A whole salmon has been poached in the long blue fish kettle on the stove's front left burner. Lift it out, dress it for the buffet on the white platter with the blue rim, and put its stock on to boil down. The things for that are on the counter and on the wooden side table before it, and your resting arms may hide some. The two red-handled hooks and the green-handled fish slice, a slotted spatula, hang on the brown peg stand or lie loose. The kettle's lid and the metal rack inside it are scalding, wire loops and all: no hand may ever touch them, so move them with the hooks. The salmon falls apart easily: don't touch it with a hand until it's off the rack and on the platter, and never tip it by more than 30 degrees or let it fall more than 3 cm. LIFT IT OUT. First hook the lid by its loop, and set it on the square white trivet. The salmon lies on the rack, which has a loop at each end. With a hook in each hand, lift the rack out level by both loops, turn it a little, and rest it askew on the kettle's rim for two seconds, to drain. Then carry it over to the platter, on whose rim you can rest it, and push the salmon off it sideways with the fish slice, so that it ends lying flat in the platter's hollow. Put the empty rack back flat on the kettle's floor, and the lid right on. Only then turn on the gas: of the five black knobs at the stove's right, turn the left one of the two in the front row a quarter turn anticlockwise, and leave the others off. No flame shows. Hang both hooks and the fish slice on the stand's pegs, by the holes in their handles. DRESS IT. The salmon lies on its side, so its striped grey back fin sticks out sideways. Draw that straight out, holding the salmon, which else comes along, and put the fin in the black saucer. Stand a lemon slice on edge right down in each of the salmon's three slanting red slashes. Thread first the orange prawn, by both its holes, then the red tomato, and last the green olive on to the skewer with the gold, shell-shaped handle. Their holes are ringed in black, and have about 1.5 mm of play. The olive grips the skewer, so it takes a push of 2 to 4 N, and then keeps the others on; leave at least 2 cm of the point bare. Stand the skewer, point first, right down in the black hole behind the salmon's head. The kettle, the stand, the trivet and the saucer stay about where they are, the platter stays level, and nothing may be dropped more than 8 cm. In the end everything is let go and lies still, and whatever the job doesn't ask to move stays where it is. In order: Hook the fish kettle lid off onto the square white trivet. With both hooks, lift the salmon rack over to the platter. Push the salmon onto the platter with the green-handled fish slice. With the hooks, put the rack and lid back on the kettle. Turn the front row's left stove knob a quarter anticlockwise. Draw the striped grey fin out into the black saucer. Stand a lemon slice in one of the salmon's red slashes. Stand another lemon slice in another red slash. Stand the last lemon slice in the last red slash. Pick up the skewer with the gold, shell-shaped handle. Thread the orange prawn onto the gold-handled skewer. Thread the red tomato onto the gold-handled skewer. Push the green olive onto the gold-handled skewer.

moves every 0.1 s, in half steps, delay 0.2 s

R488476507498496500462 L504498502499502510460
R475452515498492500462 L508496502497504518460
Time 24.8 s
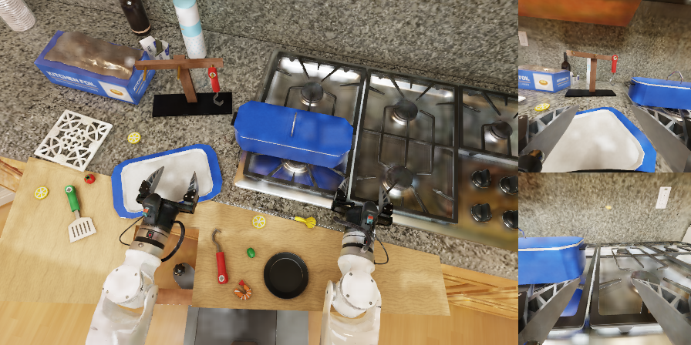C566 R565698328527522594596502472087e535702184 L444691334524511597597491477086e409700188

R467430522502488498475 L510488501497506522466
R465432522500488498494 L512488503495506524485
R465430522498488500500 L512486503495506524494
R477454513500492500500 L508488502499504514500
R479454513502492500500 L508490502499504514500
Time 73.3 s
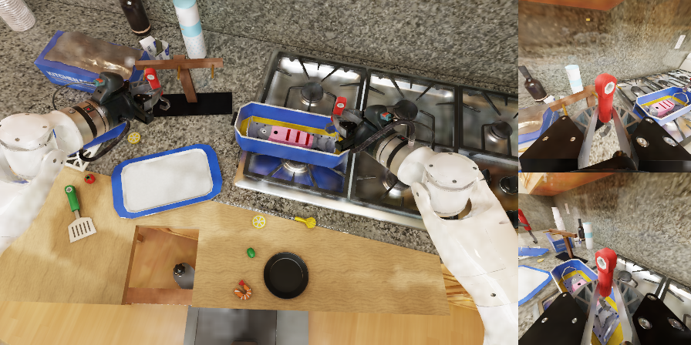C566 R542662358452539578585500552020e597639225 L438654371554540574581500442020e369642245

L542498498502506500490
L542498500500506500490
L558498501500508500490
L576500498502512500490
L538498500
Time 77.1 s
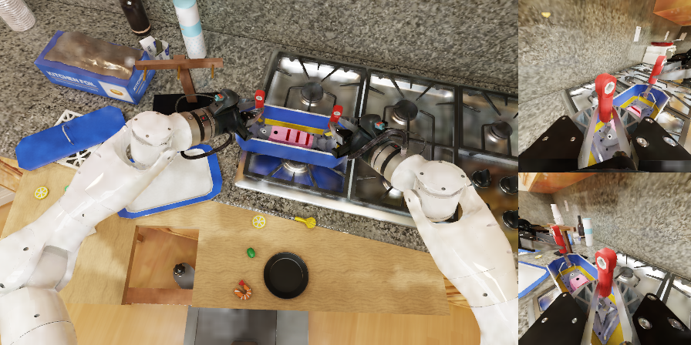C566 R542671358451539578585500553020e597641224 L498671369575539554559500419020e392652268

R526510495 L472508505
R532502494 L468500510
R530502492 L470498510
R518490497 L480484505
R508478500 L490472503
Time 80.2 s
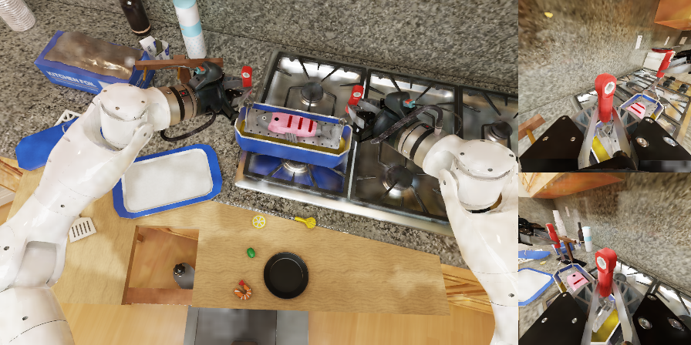C566 R548651357451540577585501553020e597637226 L490651371573540555560499420020e391646269

R514502531500474500490 L506494454500474500490
R514502533498474500490 L509498451500474500490
R510502534498472500490 L510496455502474500490e498508496
R512500531500474502490 L514498455502476500490e500496500
R513502519498488502490 L509496472502486502490
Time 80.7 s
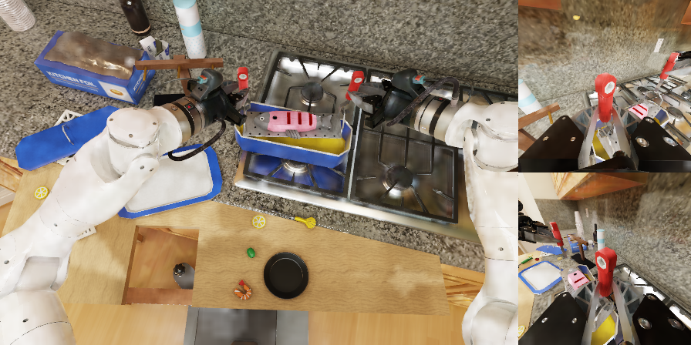C566 R547647363433540563568500573020e590634241 L489647364557540571578499438020e391651267

R515510517498494500490 L511502477502490500490
R505514514498488500490 L503508484500486500490
R503514514498490500490 L509512482500490500490e502492504
R512512507 L509510489e494488500
R510514501 L502512496
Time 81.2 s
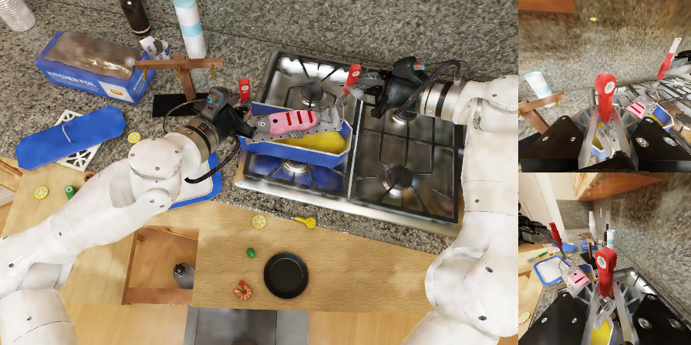C566 R547648368424540551556500583020e577630257 L489648358546540579587500450020e392651268

R504520500 L498514502
R500514500 L500512500
R498512498 L500512500
R498514498 L500512500
R498512498 L500510500
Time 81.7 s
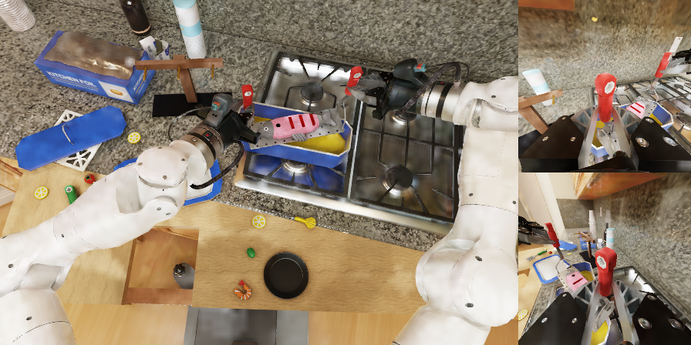C566 R548651368424540551556500583020e574630259 L490651357545540580587500451020e391650268

R498506500 L500506500
R500504500 L498504500
R500504500 L498504500
R500504500 L498504502
R500504500 L496504502
R502504500 L496504502
R502504500
hold
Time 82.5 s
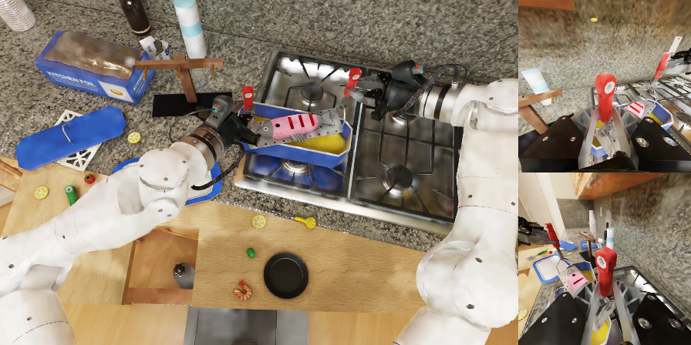C566 R548652368424540551556500583020e575631259 L490652357546539580587500450020e391651267

hold
hold
hold
hold
hold
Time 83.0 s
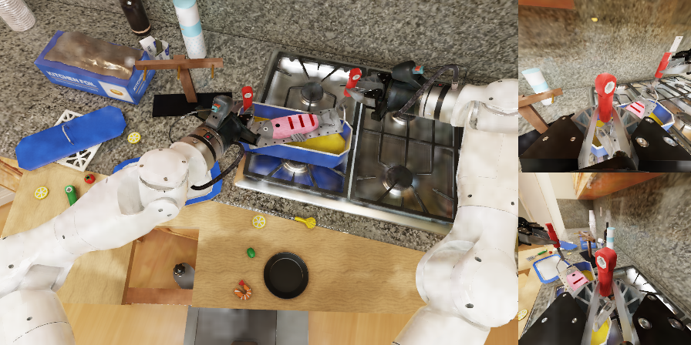C566 R548652368424540551556500583020e575631259 L490652357545540580587500451020e391651267

hold
hold
hold
hold
hold
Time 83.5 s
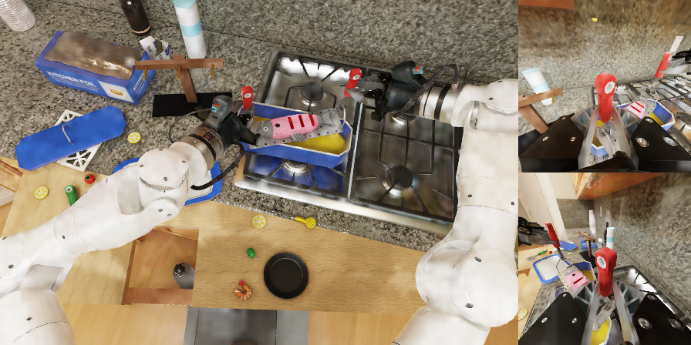C566 R548652368424540551556500583020e575631259 L490652357545540580587500451020e391651267

hold
hold
hold
hold
hold
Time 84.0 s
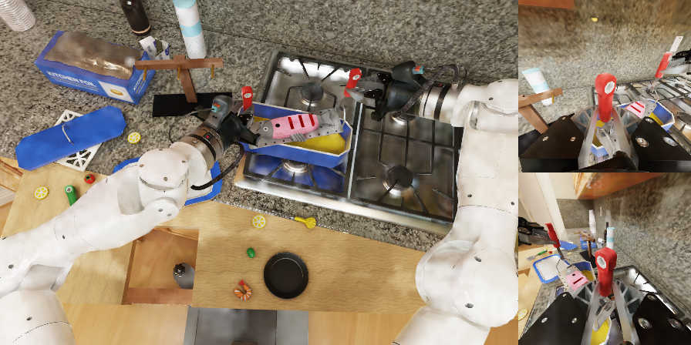C566 R548652368424540551556500583020e575631259 L490652357545540580587500451020e391651267

hold
hold
hold
hold
hold
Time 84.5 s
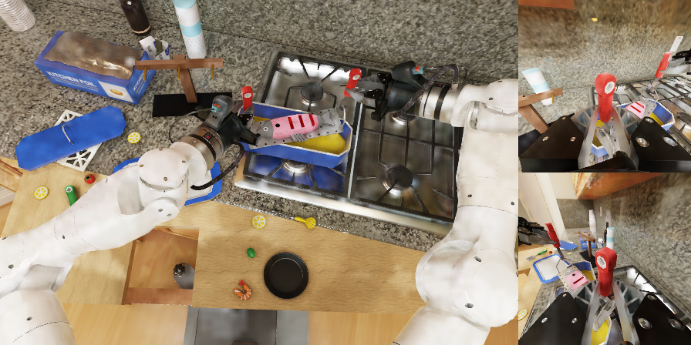C566 R548652368424540551556500583020e575631259 L490652357545540580587500451020e391651267

hold
hold
R500492500 L500492500
R500486498 L500482500
R496470500 L496468498
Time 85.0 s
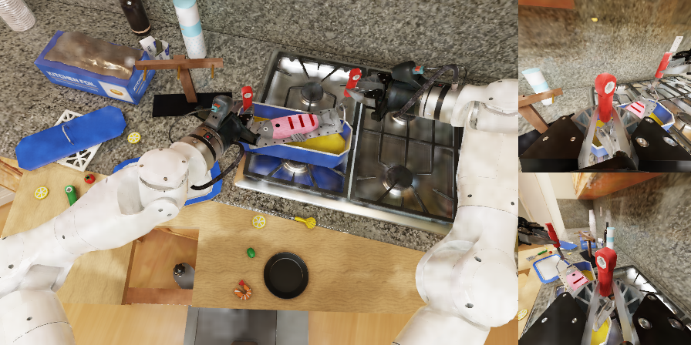C566 R548652368424540551556500583020e575631259 L490652357545540580587500451020e391651267

R492460500 L496458498
R464468498 L468466498
R440482495 L442480493
R421494490 L425492492
R419494490502496500490 L429494490e446484455
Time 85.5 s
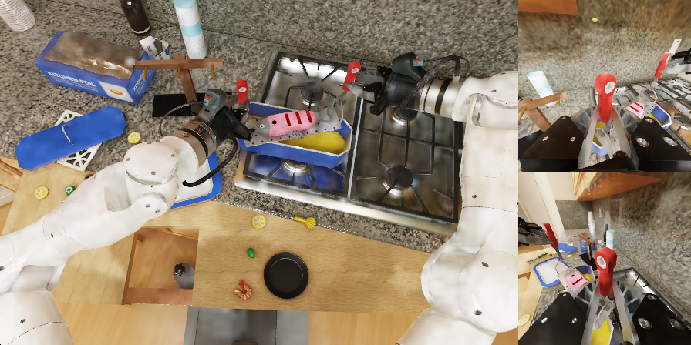C566 R544647368425540552557501582020e576630258 L486647357546540580587499450020e388648266

R423494490 L433494489500498500490e449482453
R423494492500496500490 L431492492
R425494492 L433492489
R423492492 L429494492
R425494492 L431496492
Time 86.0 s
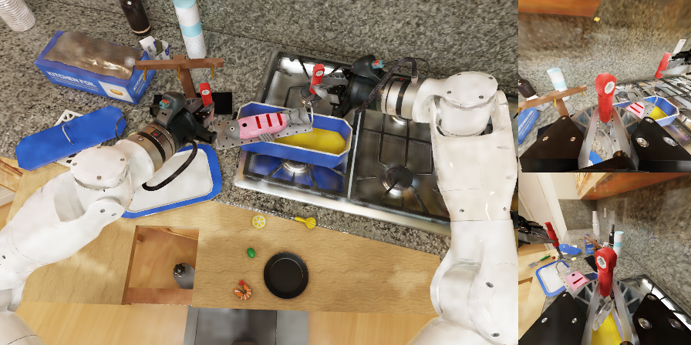C566 R525647367424541550555501583020e581633254 L467646355545540580587499451020e375645253

R425494492502496502490 L431496490502498500490
R425494490 L429496490
R425494492 L431494492
R425492492 L429494492
R423494490e479520519 L428494494500496500490
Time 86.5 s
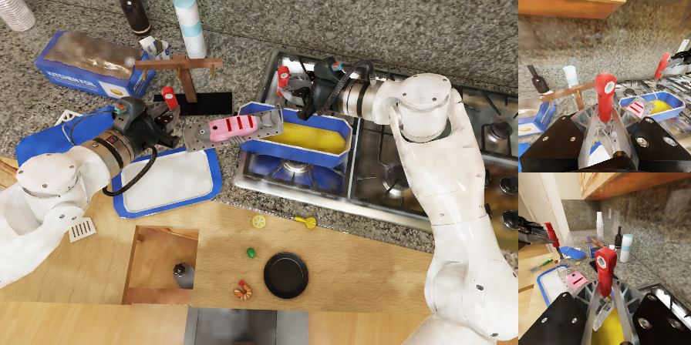C566 R507647365423541549554501584020e579636255 L449647352544540580588499452020e365642239

R425492490500496500490e477520521 L428496494
R425494492 L430494494
R426492494 L430494494
R425494492 L428494494
R427498490 L430502494
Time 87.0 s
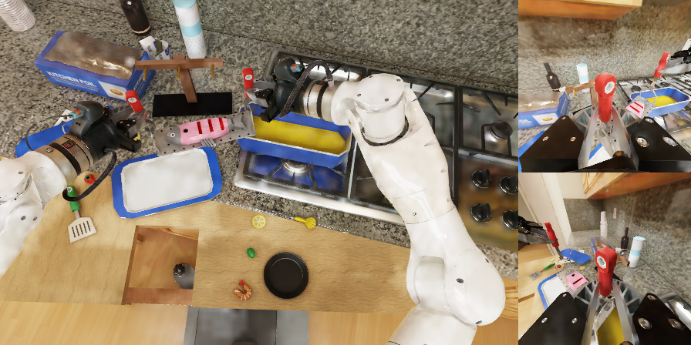C566 R488647364423541548553501585020e574639260 L430647350543541581588499453020e361637224

R427504490 L430510496502496500490
R435522491502496502490 L438528495
R439534491 L442540495
R448546495 L452550493
R448548493 L450552495
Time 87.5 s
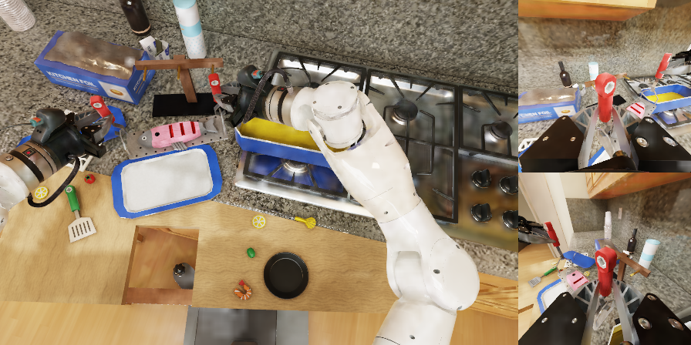C566 R471651362422540548552501585020e568643264 L413650348542539582589500454020e359632213

R454546492 L456552494
R458540492 L462544496
R468528496 L472532497
R476522497 L480526499500498498490
R482518497 L484524499
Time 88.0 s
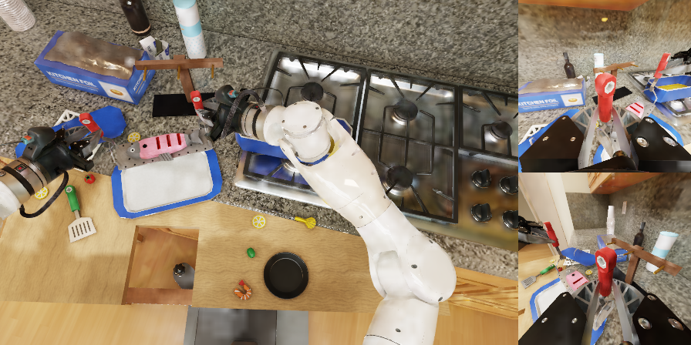C566 R460662361422540547552501585020e563649265 L402661347542540582589500454020e359630208

R484516497 L488520499
R486512499 L490514499
R488508499 L492510500
R492506498 L496508500
R496506500 L500508500
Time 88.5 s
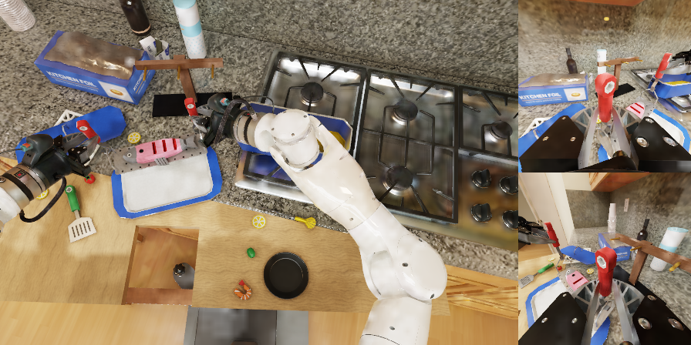C566 R455668361422540547552500586020e561652266 L398668346541540582589499455020e359629207

R498508500 L502510500
R498510500 L502512502
R498506500 L502506502
hold
R498496502 L502498502
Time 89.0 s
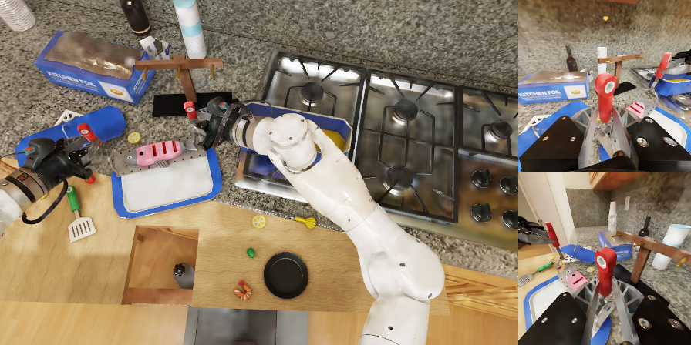C566 R455672360422540547552501586020e561653266 L397671346541540582589499455020e359629207

R498496502 L502498502
R498494500 L502496502
R500496500 L504496502
R498496500 L502498502
R498496500
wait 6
R500506498500498500490 L504506498
R502514496 L504512496
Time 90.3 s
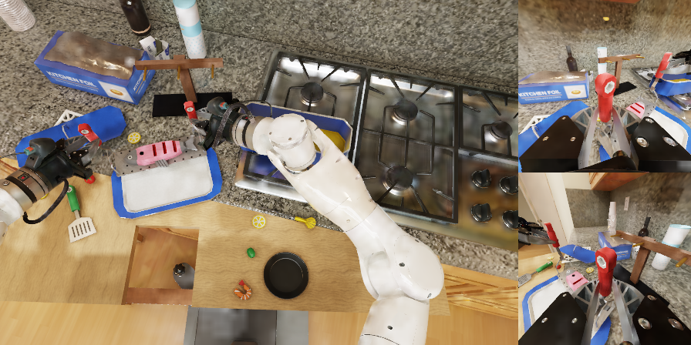C566 R455671361422540547552500585020e561654266 L397671346541540582590499455020e359629208

R502522498 L504522496
R502526498 L500526496
R502524498 L498522498
R502522498 L498520498
R502518498 L498516500
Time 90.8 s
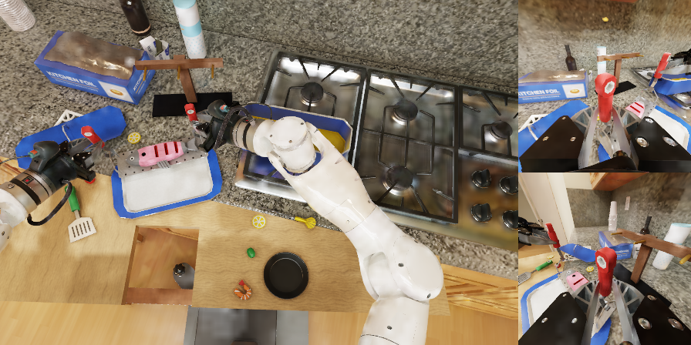C566 R454674361421540547551500586020e561654265 L398674346542539582589499455020e359629208

R502516498 L500516498
R502512500 L500518498
R502510500 L500524498
R502508500 L500528498
R502508500 L498530498
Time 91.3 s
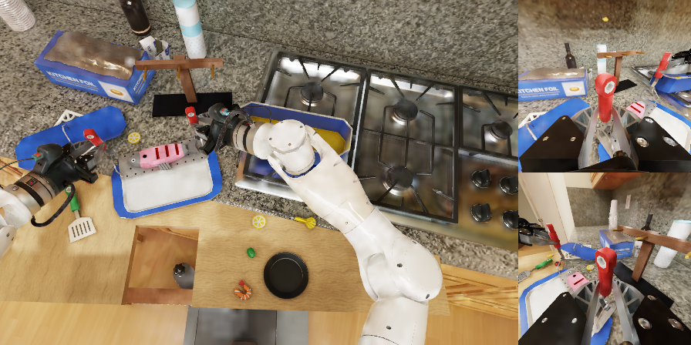C566 R454676360421540547551500586020e561655265 L398677346542539582589499455020e359630209

R502508500 L504522502
R504508500 L516516505
R504506500 L526510505
R504504500 L528506505
R502504500 L518492503
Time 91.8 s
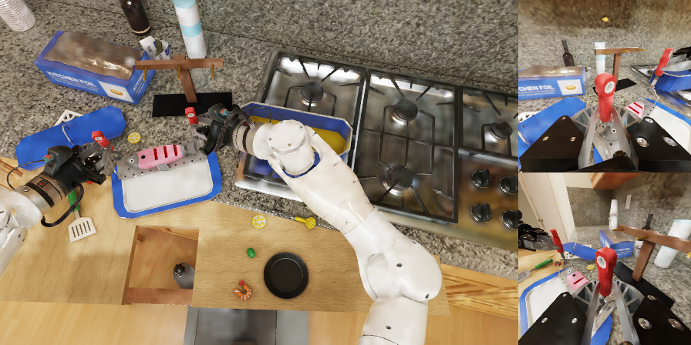C566 R454677360421540547551500586020e561655265 L401680347542539582589499455020e359631210

L508482500
L500484500
L494488500
L494490498
L494488498
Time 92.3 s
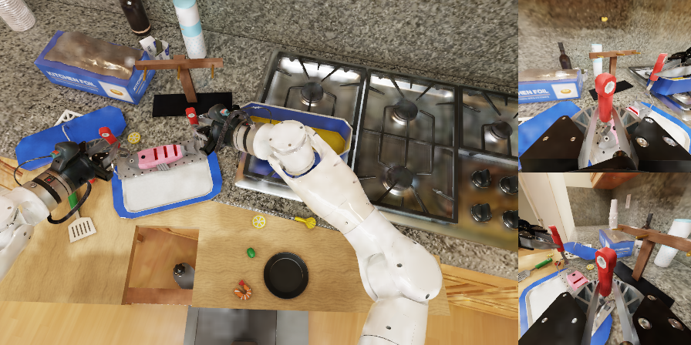C566 R454677360421540547551500586020e561656265 L406677348542539582589499455020e359632211

L494490498
L494488498
L494488498
L494492498
L494500498
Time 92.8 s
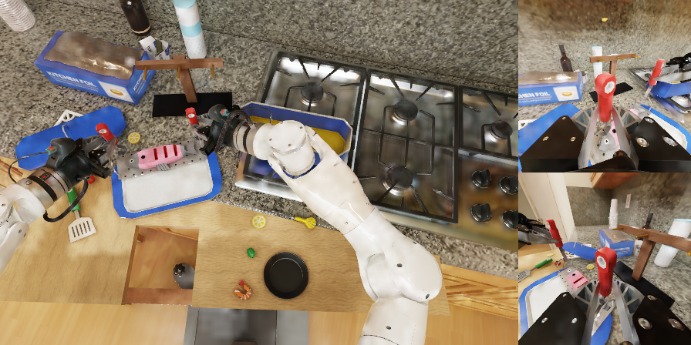C566 R454677360421540547551500586020e561656265 L406674348542539582589499455020e359631211

L494504496
L494506496
L494506498
L496506498
L496504498
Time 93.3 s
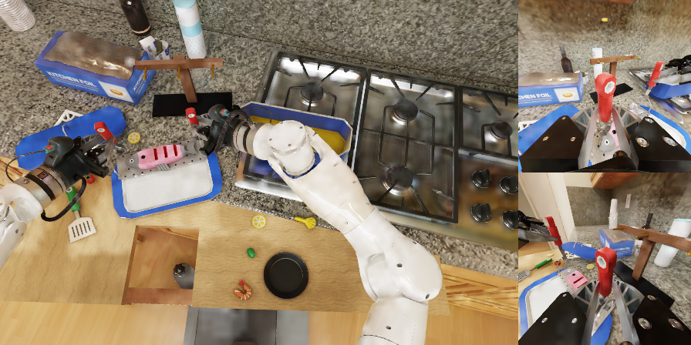C566 R454677360421540547551500586020e561656265 L405672348542539582589499455020e359631210

L496502500
hold
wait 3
L511502517498504500490
L524506535496508500490
L535504550498510500490
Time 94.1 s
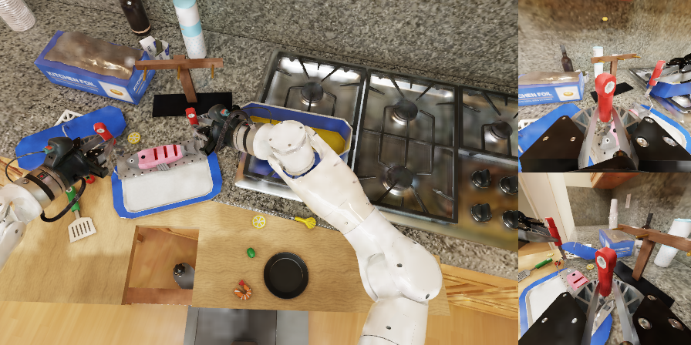C566 R454677360421540547551500586020e561656265 L405673348542540582589499455020e359632212

L535504560498512500490
L526502547498510500490
L521500549498508500490
L529502557498510500490
L526500547498508498490
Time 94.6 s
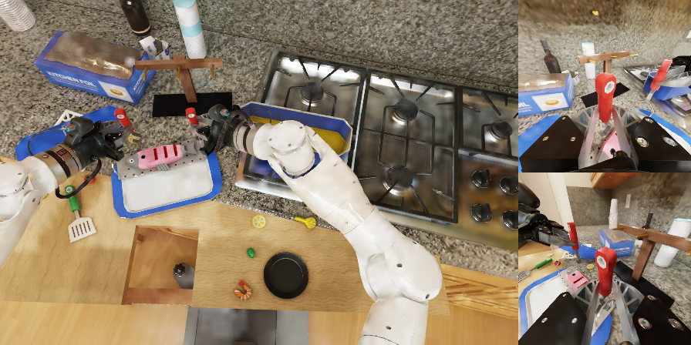C566 R454677360421540547551500586020e561656265 L414676360549543576584498446020e361640226

L516500545498506498490
L520502545498508500490
L522504541498508500490
L508504530
L501502526
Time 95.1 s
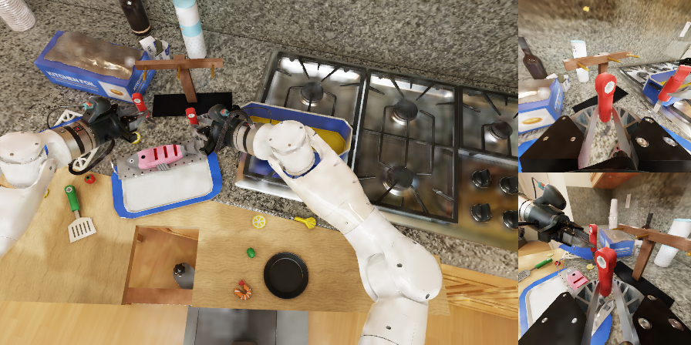C566 R454677360421540547551500586020e561656265 L422677372556544570579496439020e367646241

L501502524500502500490
L503502522
L499502518
L501500514
L501498514
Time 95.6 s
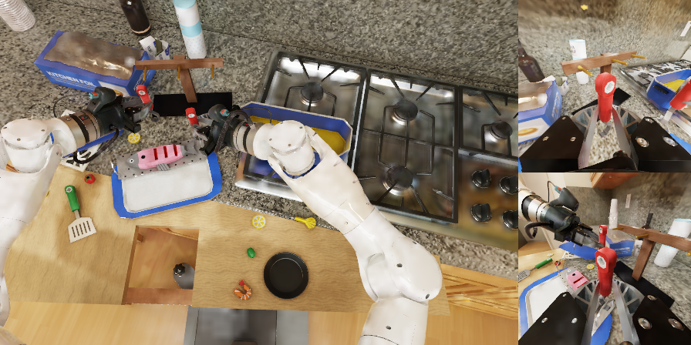C566 R454677360421540547551500586020e561656265 L423678378557545569578496438020e371647248

L501498514
L499500514
L499500510
L500498506e506510506
Le504508504
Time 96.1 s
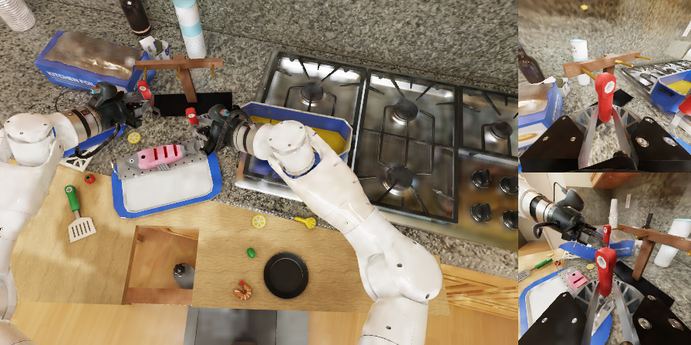C566 R454677360421540547551500586020e561656265 L423678381557544569578496438020e373647251

hold
hold
hold
L500504504500502498490
L500506508498504498490
L499504512
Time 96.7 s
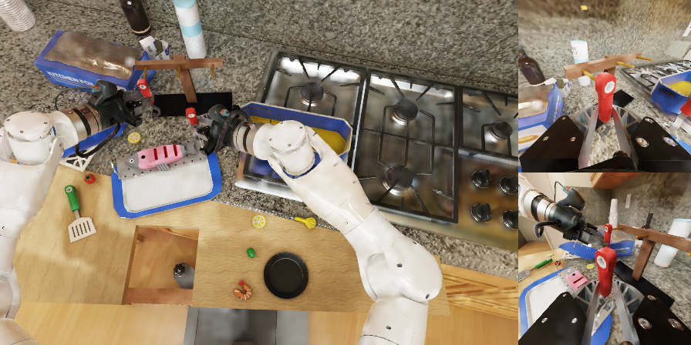C566 R454677360421540547551500586020e561656265 L423677382557544569578496438020e374648252

L497498512
L497498510
L498498508
L500498508
L500500508
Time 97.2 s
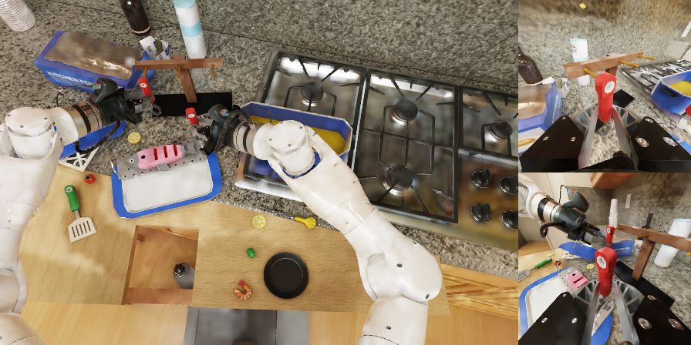C566 R454677360421540547551500586020e561656265 L423678384558545568577494437020e376648255

L501500510
L499500514
L499500516
L499500516
L500500500
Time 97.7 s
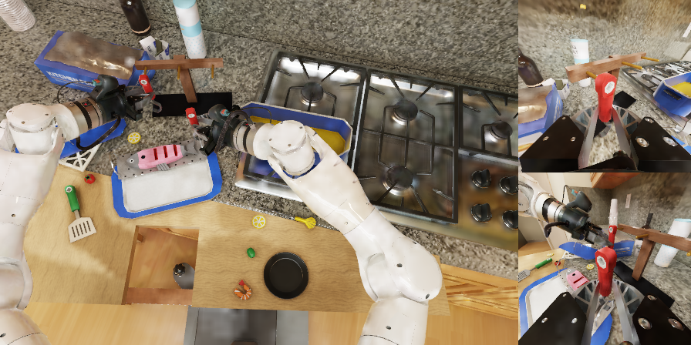C566 R454677360421540547551500586020e561656265 L423678387559544568577494437020e378648257

L500500500
hold
hold
hold
hold
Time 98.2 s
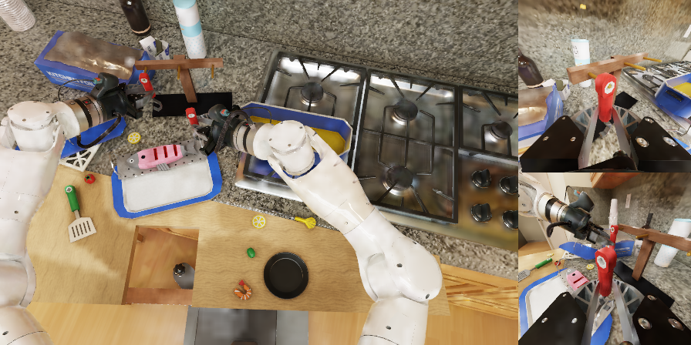C566 R454677360421540547551500586020e561656265 L423678388559544568577494437020e379648258

L500500506
L501500510
L501500512
L499500512
L500500508500500500529
L500498504500500500529
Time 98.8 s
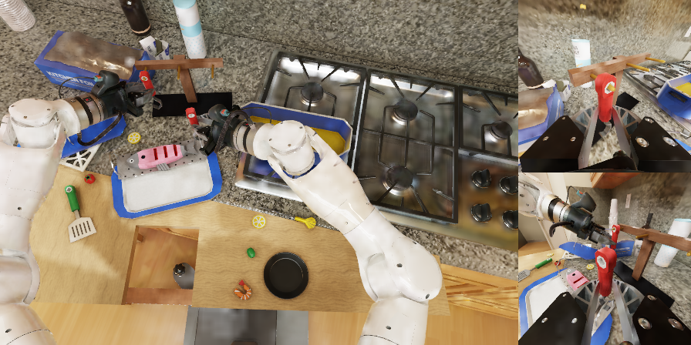C566 R454677360421540547551500586020e561656265 L423678389558544568577495437020e381648260

L500498500500500500520
hold
hold
hold
hold
